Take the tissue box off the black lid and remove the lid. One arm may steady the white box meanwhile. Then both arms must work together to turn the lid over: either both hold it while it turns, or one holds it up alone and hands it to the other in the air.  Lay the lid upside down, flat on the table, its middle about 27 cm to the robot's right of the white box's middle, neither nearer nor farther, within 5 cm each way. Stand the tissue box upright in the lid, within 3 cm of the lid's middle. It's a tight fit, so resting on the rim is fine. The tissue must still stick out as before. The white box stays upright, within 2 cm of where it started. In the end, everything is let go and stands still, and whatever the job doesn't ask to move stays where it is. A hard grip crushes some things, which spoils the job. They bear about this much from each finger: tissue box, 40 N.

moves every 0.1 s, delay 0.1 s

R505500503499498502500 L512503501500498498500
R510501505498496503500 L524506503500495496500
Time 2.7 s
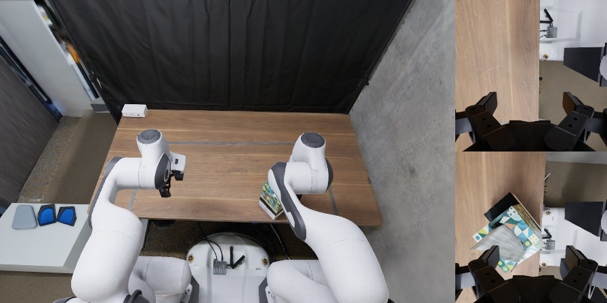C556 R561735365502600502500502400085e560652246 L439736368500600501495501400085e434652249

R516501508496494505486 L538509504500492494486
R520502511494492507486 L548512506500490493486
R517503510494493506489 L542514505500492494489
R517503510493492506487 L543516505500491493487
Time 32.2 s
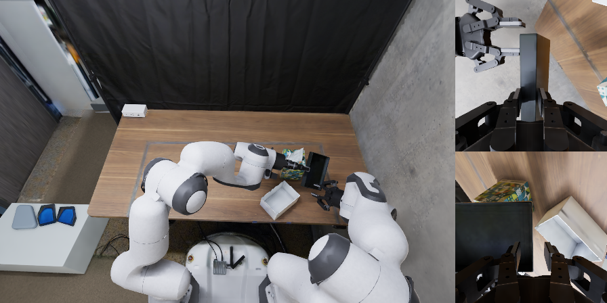C556 R594761376454564562470554422032e564645269 L585749396595529489483578560022e458666334

R500512509499498495500
R501512510499498495500
R501511511500499495500
R502510510500499496500
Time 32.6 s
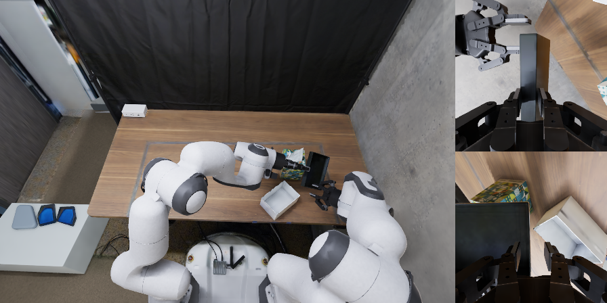C556 R593763377454564561471555421032e565645271 L585749396595529489483578560022e458666334

R503509508499498496500
R505508507499498496500
R505507507499498496500
R505506507500498496500
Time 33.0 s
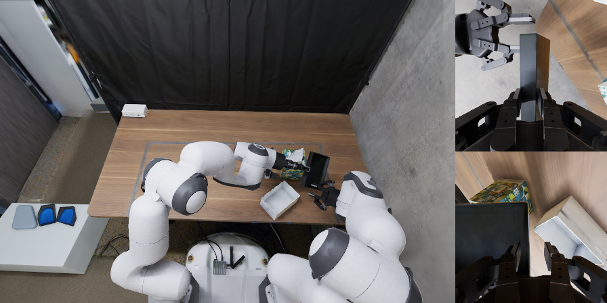C556 R593764377454564561471554421032e566644273 L586749396595529489483578560022e458666334

R505506507500498496500
R504505506500499496500
R503504505
R502502503
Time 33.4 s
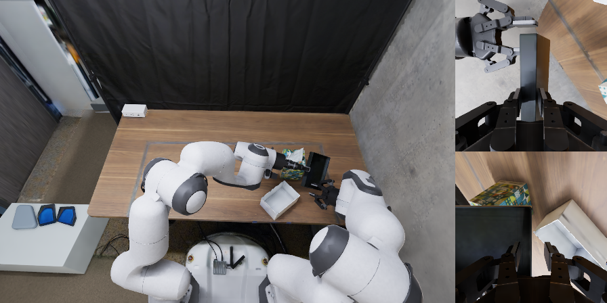C556 R594765379455566561474555421032e566644274 L586749396595529488483578560022e458666334

hold
hold
hold
hold
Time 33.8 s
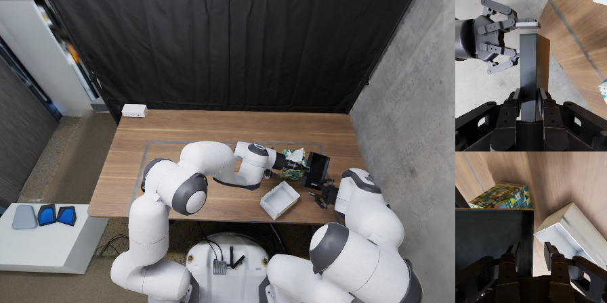C556 R594766379456566561474555421032e567644275 L586749396595529488484578560022e458666334

hold
R500499498
R500499498
R500499498
R500499498
R500499498
R500499498
R499499498
R499499499
R499499499
R499499498
R499500498
R499500498
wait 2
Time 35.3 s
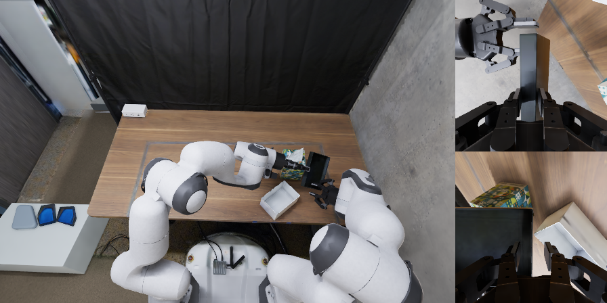C556 R594765379456566561474555421032e566644275 L586749396595529488484578560022e459666335

hold
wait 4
R500500500499499500468
R500500500499499500468
R500500500499499500471
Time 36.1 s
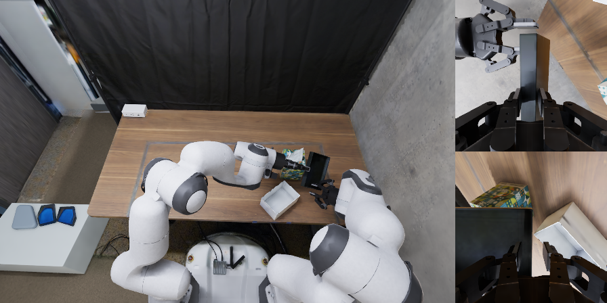C556 R594765379456566561474556421020e566644275 L586749396595529488484578560022e459666335

R500500500499499500481
R500500500499500500490
hold
hold
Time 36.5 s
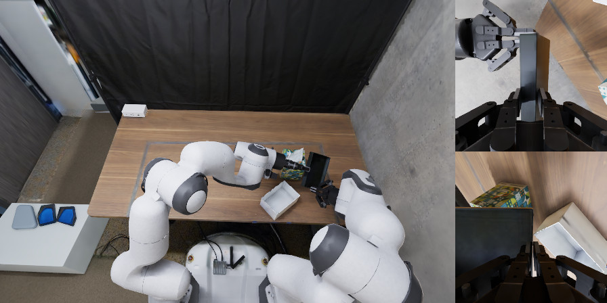C556 R594765379456566561474555421003e566644275 L586749396595529488484578560022e459666335

hold
hold
hold
hold
hold
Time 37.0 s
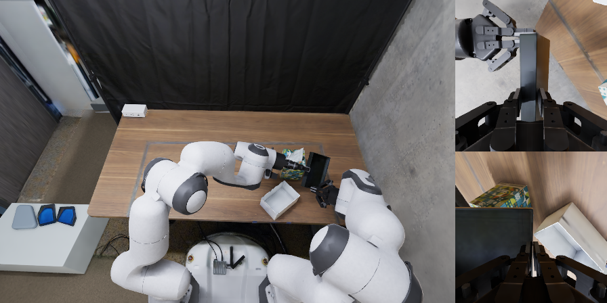C556 R594765379456566561474555421003e566644274 L586749396595529488484578560022e459666335

L499499501500500500520
L499499501500500500520
L498499501500500500520
L497499501500500500513
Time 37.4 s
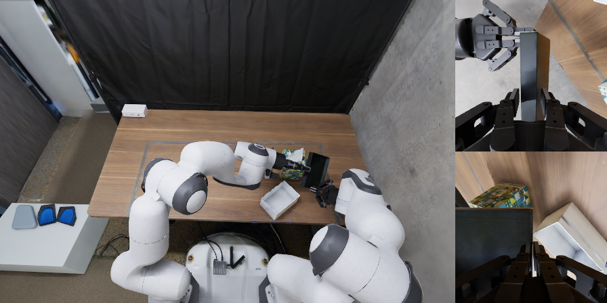C556 R594765379456567560475555420003e566644275 L586749396595529488484578560038e459666335

L490499500
L484497500
R506505498497502499497 L477497502503502502500
R510510494494504497497 L472498503506503504500
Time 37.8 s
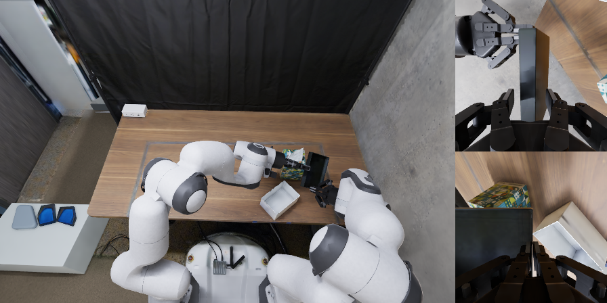C556 R594765379456567560474554420003e566644275 L584748398595529489484578560042e458666335

R516517490488506494497 L467501506511505506500
R519523487484507491497 L464503508514506508500
R521527485481508490497 L462508512518508510500
R521529484480508489497 L462511516521509511500
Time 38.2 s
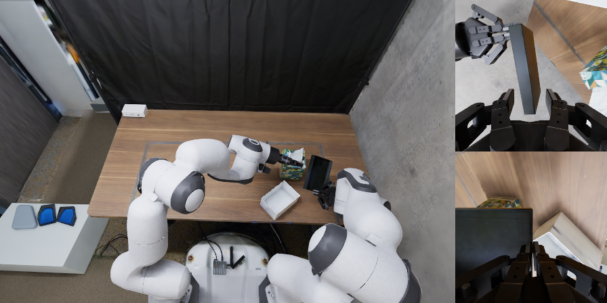C556 R599770376464577553472545415003e566644276 L576749404592536488482569570042e456665334

R522530484480509489497 L464514519523509511494
R523531484480509489497 L466515523523510511494
R523531485479509489497 L468515525524510511494
R523532486479509489497 L469516528524509512500
